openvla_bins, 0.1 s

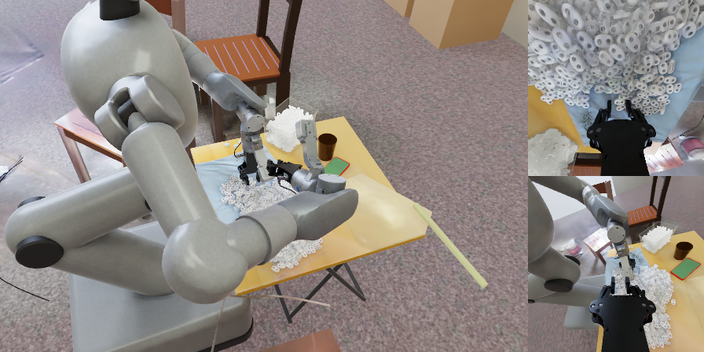R 31 -31 1133, -41 -30 86, 90 -3 43, 22. L -37 10 1430, 2 72 70, -91 29 -28, 31. Camera 1052, 0 -70 -72

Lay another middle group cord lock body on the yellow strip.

128 128 128 128 128 128 83 128 128 129 128 128 128 114
